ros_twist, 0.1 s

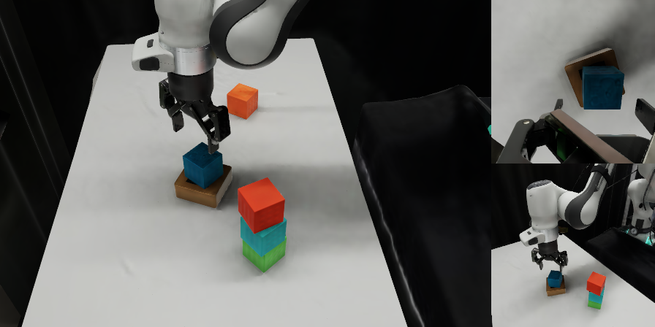R 601 -23 126, 0 0 -100, -73 69 0, 84. Camera 539 644 709, -3 -72 -70, -100 4 0

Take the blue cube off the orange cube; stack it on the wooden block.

twist: {linear: {x: 0.000, y: 0.000, z: 0.000}, angular: {x: 0.00, y: 0.00, z: 0.00}}
gripper: {position: 0.084}
